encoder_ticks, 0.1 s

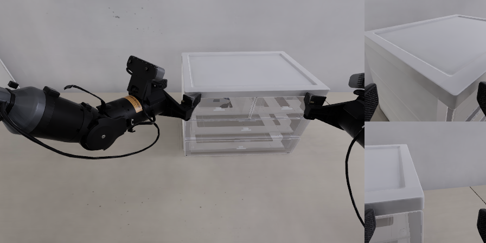R joints -2 75 -16 0 -44 0, 340 -359 223, 97 -18 -17, -18 -98 1, 99. L joints -42 99 -45 0 -41 0, 374 -5 227, 77 -62 -17, -63 -78 0, 99. Camera -2 -14 458, 75 0 -66, 0 -100 0
2021,2896,1867,2052,1544,2049,99,1566,3180,1541,2048,1580,2046,99

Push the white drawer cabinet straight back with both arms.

2027,2905,1861,2060,1542,2046,99,1570,3183,1536,2053,1589,2042,99
